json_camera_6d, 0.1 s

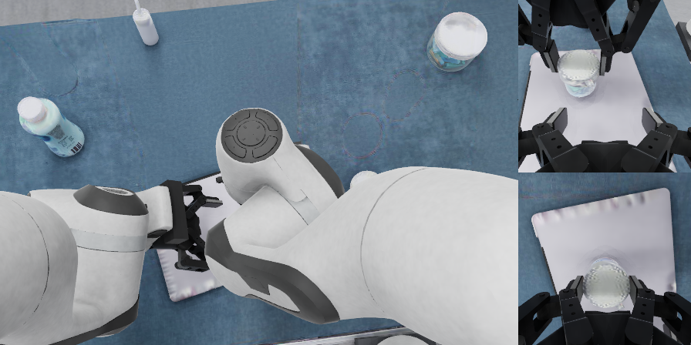R -8 51 831, 0 29 96, 15 95 -28, 52. L -68 100 833, 72 12 68, 18 92 -35, 85. Camera 900, 0 -28 -96
{"right": {"position": [-0.008, 0.051, 0.831], "rotation": [0.989, -0.142, 0.039, 0.147, 0.948, -0.282], "gripper": 0.052}, "left": {"position": [-0.068, 0.100, 0.833], "rotation": [0.672, -0.371, -0.641, 0.176, 0.921, -0.348], "gripper": 0.085}}

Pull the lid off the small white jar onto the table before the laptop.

{"right": {"position": [-0.010, 0.053, 0.842], "rotation": [0.989, -0.141, 0.040, 0.147, 0.949, -0.280], "gripper": 0.012}, "left": {"position": [-0.065, 0.083, 0.839], "rotation": [0.556, -0.347, -0.755, 0.157, 0.936, -0.315], "gripper": 0.085}}
